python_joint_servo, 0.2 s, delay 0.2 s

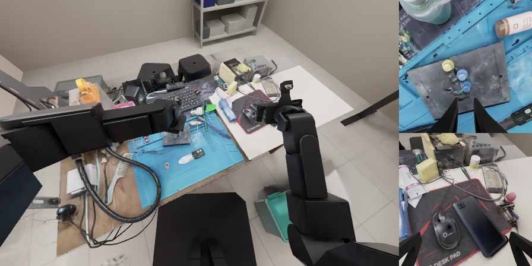R joints -1 10 -2 -110 -2 2 54, 555 -270 158, 84 -9 -54, 0 -99 16, 99. L joints 51 -29 -86 96 72 55 -66, 512 116 54, 6 -4 -100, -22 -97 2, 17. Torso joints 60. Base. Camera 217 23 565, 48 -2 -87, -3 -100 0
right.servo_j([-0.014, 0.181, -0.040, -1.928, -0.035, 0.028, 0.949])
right.gripper.move(0.099)
left.servo_j([0.890, -0.503, -1.496, 1.677, 1.252, 0.952, -1.145])
left.gripper.move(0.017)
torso.move(0.060)
base.move(0.000, 0.000, 0.000)

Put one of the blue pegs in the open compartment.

left.servo_j([0.887, -0.488, -1.496, 1.649, 1.251, 0.951, -1.126])
left.gripper.move(0.018)
